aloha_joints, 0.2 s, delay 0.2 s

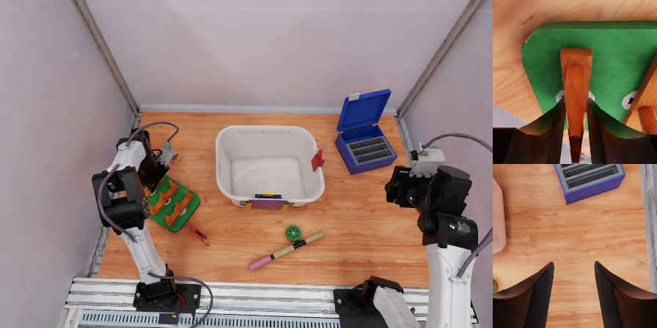R joints -14 53 63 -46 -9 -7, 267 -345 261, 81 -3 -58, -4 -100 0, 44. L joints 15 119 88 -56 1 47, 360 427 27, 4 0 -100, -53 -84 -2, 22. Camera -89 48 970, 51 3 -86, 3 -100 -1
[0.254, 2.085, 1.542, -0.977, 0.012, 0.824, 0.26, -0.243, 0.921, 1.101, -0.801, -0.166, -0.115, 0.52]

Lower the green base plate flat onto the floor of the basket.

[0.252, 2.052, 1.640, -1.124, 0.010, 0.831, 0.46, -0.243, 0.921, 1.101, -0.801, -0.166, -0.115, 0.52]
